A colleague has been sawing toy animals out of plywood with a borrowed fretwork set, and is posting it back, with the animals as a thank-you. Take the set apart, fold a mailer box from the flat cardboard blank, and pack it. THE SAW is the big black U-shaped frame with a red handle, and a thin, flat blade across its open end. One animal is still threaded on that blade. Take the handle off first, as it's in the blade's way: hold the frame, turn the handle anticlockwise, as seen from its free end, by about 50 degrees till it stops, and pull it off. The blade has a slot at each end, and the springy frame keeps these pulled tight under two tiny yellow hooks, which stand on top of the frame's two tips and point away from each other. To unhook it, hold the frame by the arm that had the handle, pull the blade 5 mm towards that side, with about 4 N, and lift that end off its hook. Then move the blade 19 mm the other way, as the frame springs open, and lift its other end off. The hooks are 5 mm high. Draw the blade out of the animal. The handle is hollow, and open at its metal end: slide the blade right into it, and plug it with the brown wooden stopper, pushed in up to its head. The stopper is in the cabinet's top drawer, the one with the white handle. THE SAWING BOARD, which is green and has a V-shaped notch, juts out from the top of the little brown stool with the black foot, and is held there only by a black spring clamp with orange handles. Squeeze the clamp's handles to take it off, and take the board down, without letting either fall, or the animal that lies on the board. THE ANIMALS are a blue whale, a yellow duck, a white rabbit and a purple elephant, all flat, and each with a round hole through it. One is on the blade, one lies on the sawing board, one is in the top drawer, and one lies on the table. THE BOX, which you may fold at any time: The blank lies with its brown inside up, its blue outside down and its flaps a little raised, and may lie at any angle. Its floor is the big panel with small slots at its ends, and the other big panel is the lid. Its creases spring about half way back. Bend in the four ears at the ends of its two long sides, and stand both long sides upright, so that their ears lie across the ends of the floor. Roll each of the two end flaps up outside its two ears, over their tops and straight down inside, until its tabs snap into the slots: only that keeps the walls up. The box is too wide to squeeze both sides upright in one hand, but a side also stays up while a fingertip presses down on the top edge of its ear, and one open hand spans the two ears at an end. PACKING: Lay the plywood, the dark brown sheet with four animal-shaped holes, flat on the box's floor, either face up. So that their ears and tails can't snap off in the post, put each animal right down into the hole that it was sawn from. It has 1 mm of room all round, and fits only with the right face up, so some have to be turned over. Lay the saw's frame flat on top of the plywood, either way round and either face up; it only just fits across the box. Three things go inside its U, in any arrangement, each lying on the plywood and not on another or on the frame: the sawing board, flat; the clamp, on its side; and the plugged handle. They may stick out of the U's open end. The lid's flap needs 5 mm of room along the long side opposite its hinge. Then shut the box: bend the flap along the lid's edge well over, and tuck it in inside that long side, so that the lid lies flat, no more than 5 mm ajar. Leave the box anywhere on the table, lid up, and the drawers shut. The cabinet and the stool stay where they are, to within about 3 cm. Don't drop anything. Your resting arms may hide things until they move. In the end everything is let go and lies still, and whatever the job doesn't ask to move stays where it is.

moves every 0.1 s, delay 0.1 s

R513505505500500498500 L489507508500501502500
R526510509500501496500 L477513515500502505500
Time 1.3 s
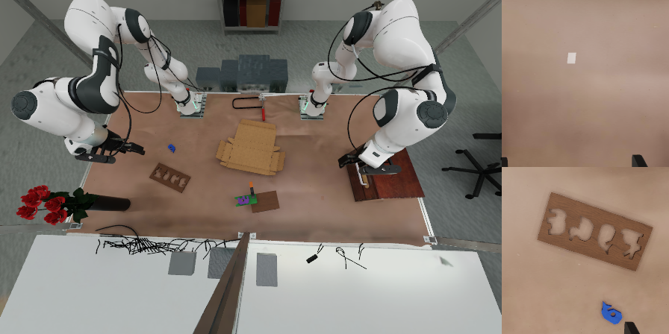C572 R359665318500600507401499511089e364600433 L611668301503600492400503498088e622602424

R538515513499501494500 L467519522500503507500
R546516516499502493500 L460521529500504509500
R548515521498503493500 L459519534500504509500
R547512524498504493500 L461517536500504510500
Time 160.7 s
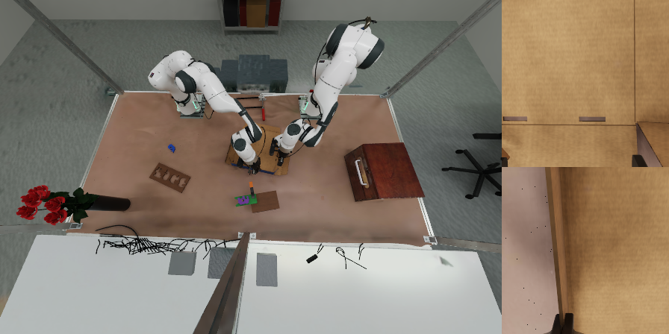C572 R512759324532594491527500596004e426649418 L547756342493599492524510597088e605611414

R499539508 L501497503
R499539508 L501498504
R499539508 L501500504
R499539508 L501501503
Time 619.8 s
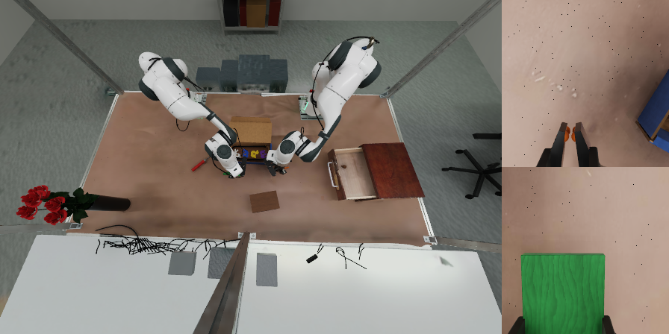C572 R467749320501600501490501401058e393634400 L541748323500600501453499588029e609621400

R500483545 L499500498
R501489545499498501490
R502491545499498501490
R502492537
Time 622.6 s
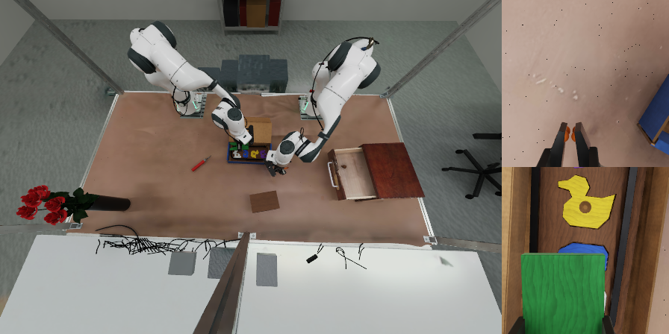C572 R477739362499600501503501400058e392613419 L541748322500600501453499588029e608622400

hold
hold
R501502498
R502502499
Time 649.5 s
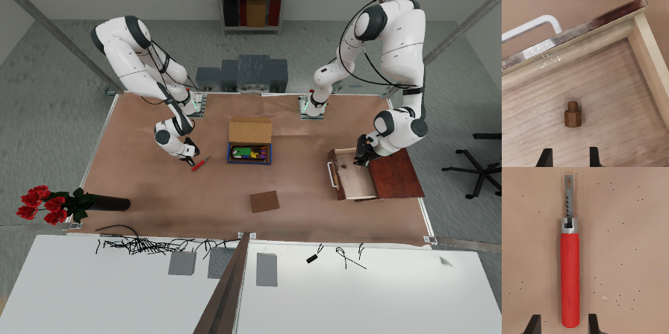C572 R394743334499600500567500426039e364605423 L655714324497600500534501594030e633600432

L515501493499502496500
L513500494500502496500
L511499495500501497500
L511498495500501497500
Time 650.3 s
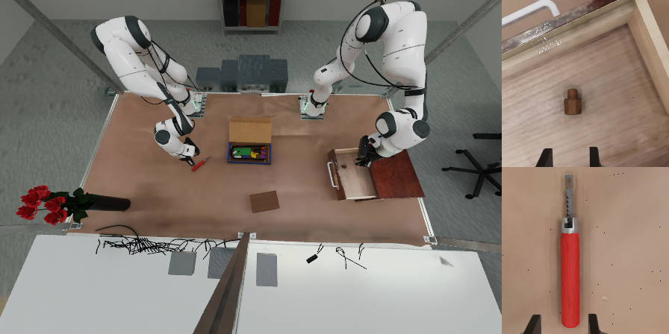C572 R394743334499600500567500426039e364605423 L658714322498600500535500594030e634600431

L502500499
hold
hold
hold
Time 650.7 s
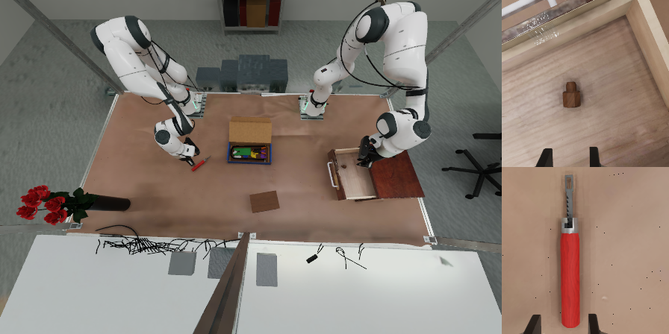C572 R394743334499600500567500426039e364605423 L659714322500600500535500594030e634600430

hold
hold
hold
hold
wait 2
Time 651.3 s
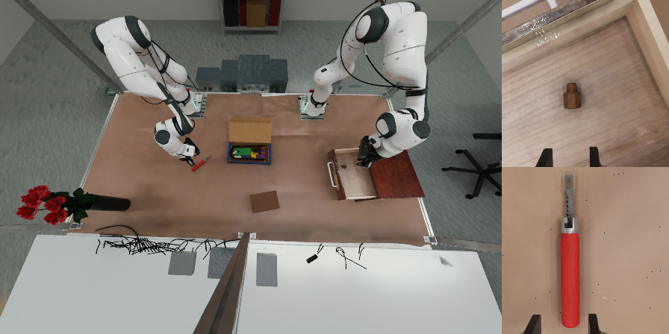C572 R394743334499600500567500426039e364605423 L659714322500600500536500593030e634600430

R506513506 L495513501
R512525512 L491527502
R512525511 L491527502
R517532512 L488537503
R517534510 L488539504
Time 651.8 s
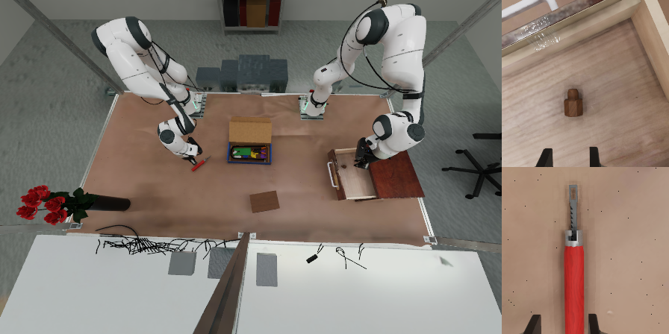C572 R397748338498600501567502426039e365606421 L657720322500600501536499593030e635601427

R513529507 L490532504
R513529507 L491529505
R511527505 L493524504
R510525504 L495520504
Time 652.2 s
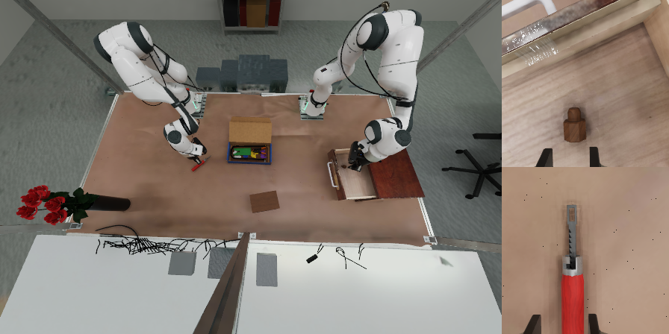C572 R400756341498600501567502426039e366608418 L654730322499600501536499593030e636603424

R507519502 L496514504
R505517500 L497513504
R503516498 L498512504
R502515497 L498512504
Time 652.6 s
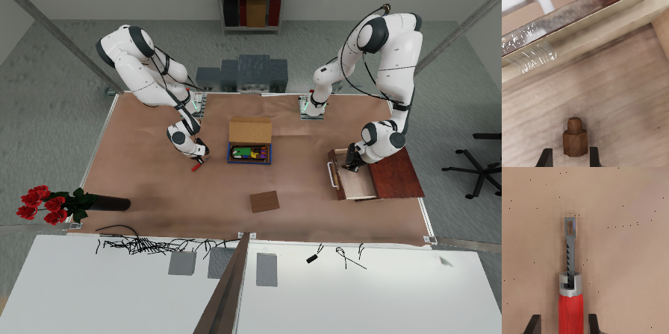C572 R402760343498600501567502426039e367610415 L653734322499600501536499593030e636604421

R502512497 L498510504
R502512496 L499510504
R502512496 L499510504
R502512495 L499510504
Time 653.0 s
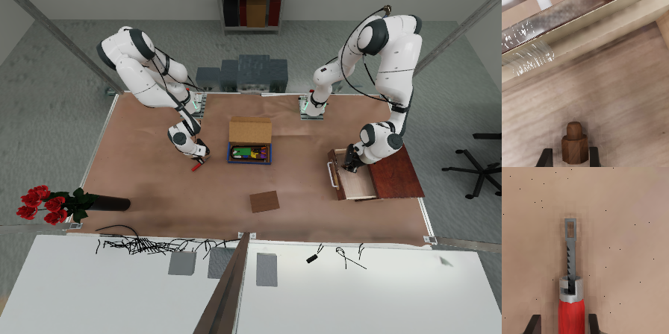C572 R402762343498600501567502426039e367611413 L653736322499600501536499593030e637605420

R502512495 L499510505
R502512495 L499509505
R502510494 L499507505
R502508494 L499505504
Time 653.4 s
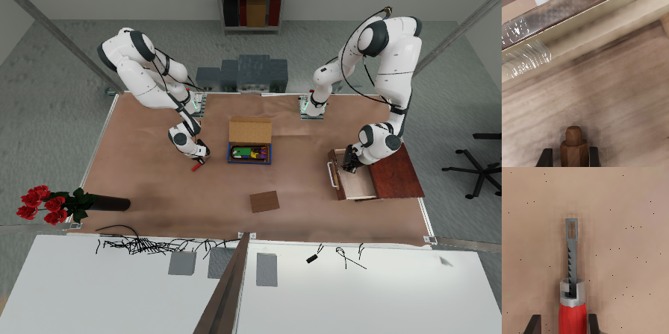C572 R402764343498600501567502426039e367612412 L653738322499600501536499593030e637606419

R503506494 L499503504
R503505493 L500502504
R503505493 L500501504
R503505493 L500501504
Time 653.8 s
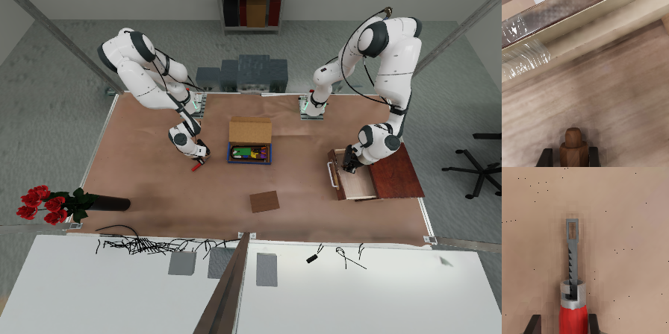C572 R402765343498600501567502426039e367613412 L653739322499600501536499593030e637606419

R502505494 L499501504
R502504496 L499500504
R501503498 L500499504
L500499503
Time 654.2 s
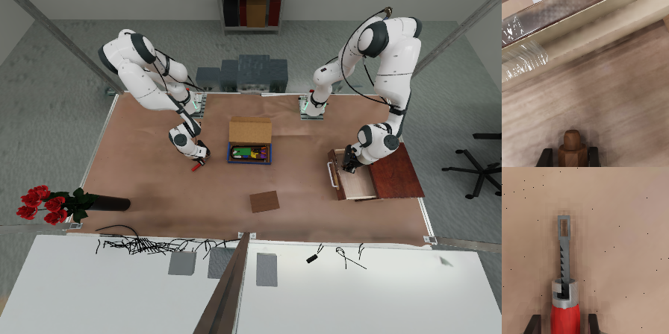C572 R402766342499600500567501426039e367613411 L653740322500600500535500594030e637606419

L500499503
L500499503
R499498501 L500499503
R499498501 L500499502
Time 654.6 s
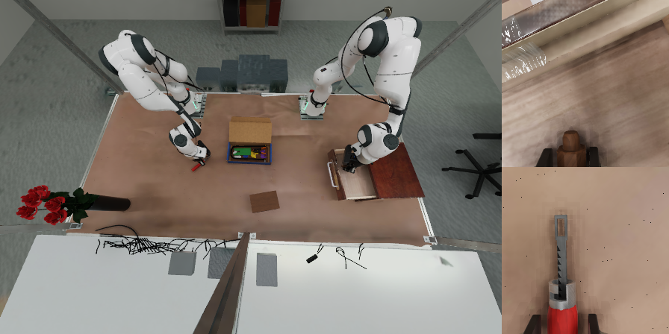C572 R403767342500600500567500426039e367614410 L653740323500600500535500594030e637605419

R499498501
R499498501
R499498501
R499498501
R499498501
R499498501
R499498501
R499498501
R499498501
R499498501
R499498501
R499498501499499500462 L500499500500500500469
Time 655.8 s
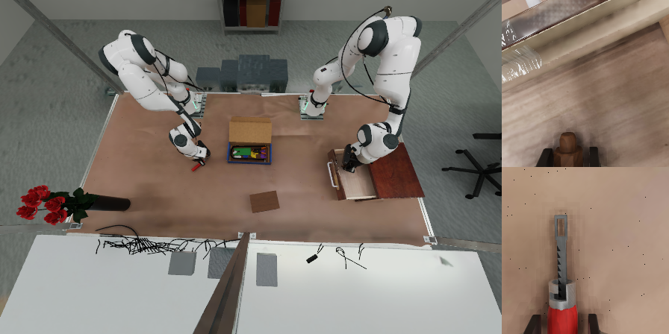C572 R403767342500600500567500426039e367614410 L653739323500600500535500594030e637605420

R499498501499499500462 L500499500500500500469
R499498501500499500463 L500500500500500500470
R499499502500500500478 L500500500500500500480
R499499502500500500479 L500500500500500500480
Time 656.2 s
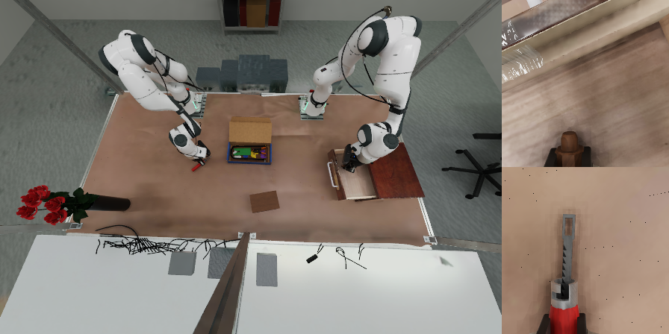C572 R403766341500600500567500426022e367614410 L653739323500600500535500594020e637605420

R499499502500500500479 L500500500500500500480
hold
hold
hold
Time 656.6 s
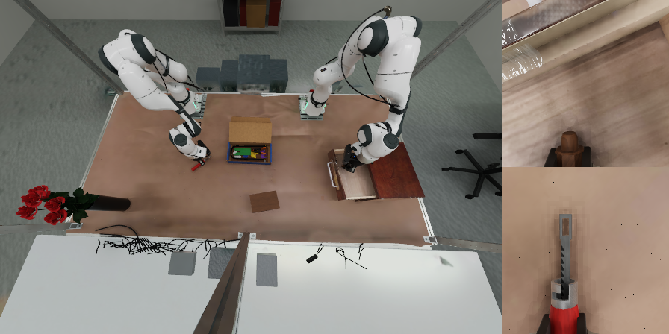C572 R402766342499600500568500426022e367613411 L653739323500600500535500594020e637605420

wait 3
R500487500 L500490500
R500474500 L500480500
R500462500 L500470500
R500453503 L499463500
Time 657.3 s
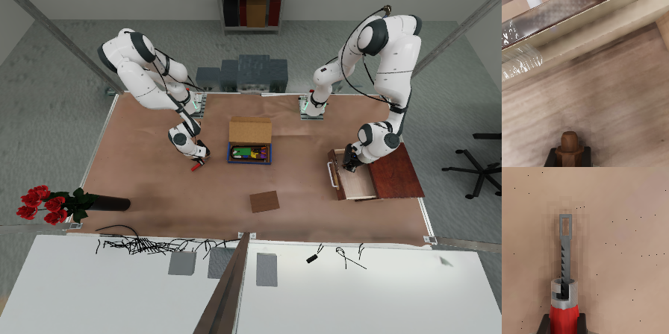C572 R402762341500600498567499426022e367611414 L654736323501600500535500594020e636604422

R500450506 L498456499
R500449507 L497452498
R500464508 L496457497
R501479507 L495465496499500503490
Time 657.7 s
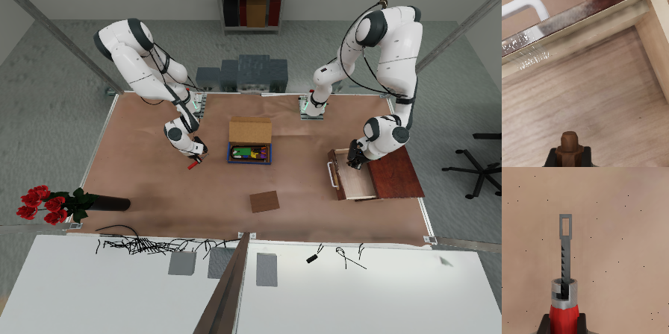C572 R402750340499600498566499425022e367606421 L655725324503600500535499594020e634601428

R501493507503498499490 L493475495499500504490
R503500506503499498490 L493483495500501504490
R503502504503499498490 L492488494500501505490
R504501502503499498490 L492489493500501505490
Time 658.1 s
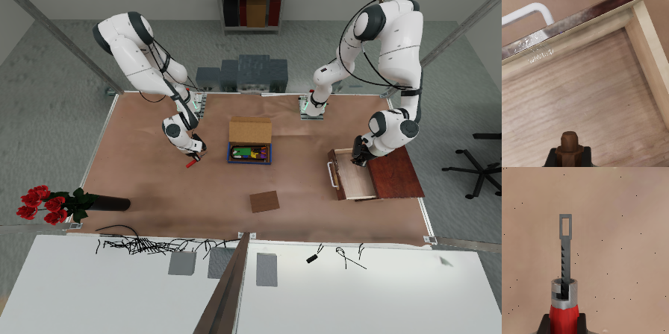C572 R401746341498600497567499425022e367604426 L655716325504600500534498594020e632599432

R504500501502499498490 L492490493500501505490
R504500500 L492489493499501505490
R503500499 L492488494499501505490
R502500498 L492490494499502505490
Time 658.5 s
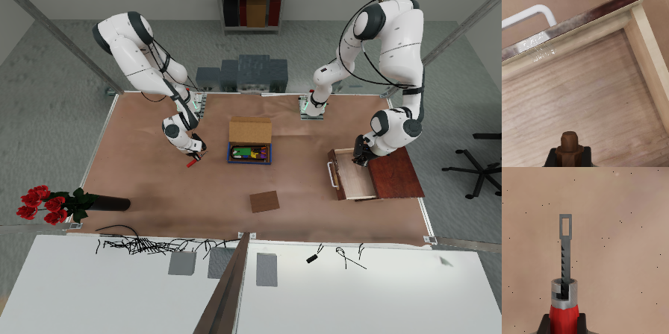C572 R402746343500600499567500426022e367604426 L655714324504600500533498594020e632599433

R502500498 L492493495499502505490
R501500497 L492495494500502505490
R501501498 L492497494500502505490
R501501498 L492498494500502505490
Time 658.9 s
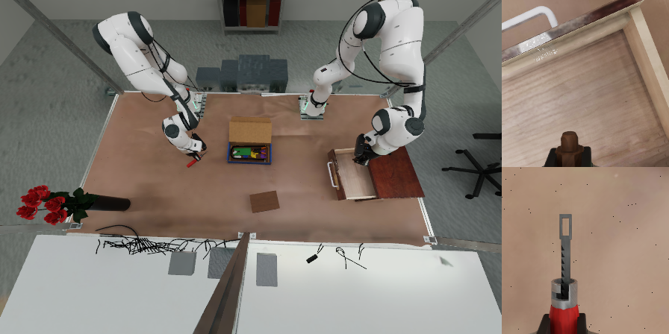C572 R402746342500600499567500426022e367604426 L655712325504600501533498594020e632599434

R501502499 L492498493499502505490
R501502499 L494499494499502504490
R501502500 L497500495
R501502500 L499501497
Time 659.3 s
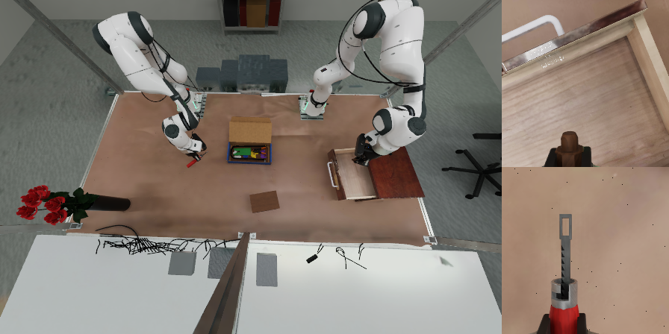C572 R402746342500600499567500426022e367604426 L653711323500600500534500594020e632599434

R501502500 L500502498
R501502499 L500503498
R501502499 L500503498
L500503498
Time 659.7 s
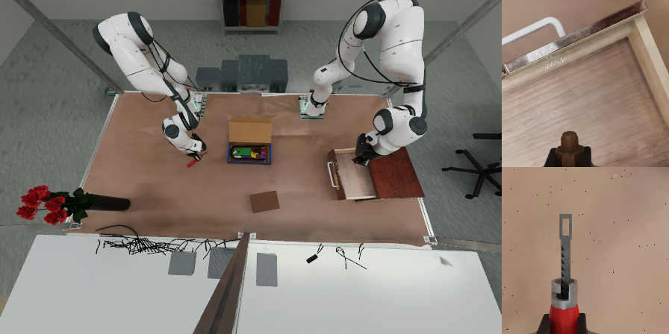C572 R402746342500600499567500426022e367604425 L653711323500600500535500594020e632599433

L500502498
hold
hold
hold
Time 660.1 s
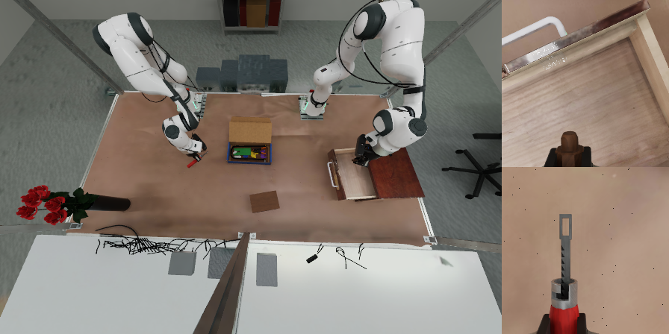C572 R403746342500600500567500426022e367604425 L653712323499600500535500594020e632599433

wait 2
R509488499503502497490 L486496499498502498490
R518476497507504494490 L472492498495504496490
R526465496510505491490 L460488497493506495490
R520469495507504493490 L468489501494504495490
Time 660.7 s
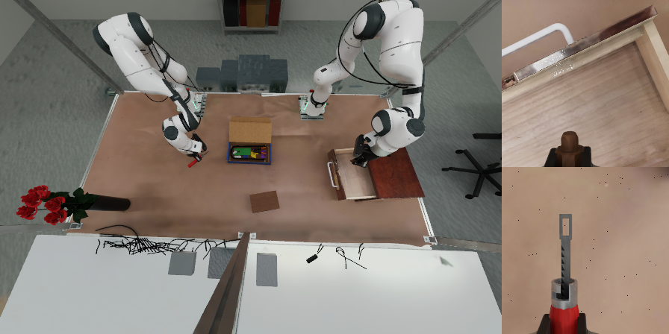C572 R406744342504600504565500424022e367604425 L649711321499600498538502593020e631599433

R519467495507504493490 L467488507493503493490
R520467497508505492490 L467488509492503492490
R524463498510506490490 L463488509491504491490
R518471498507505493490 L473490510493503492490
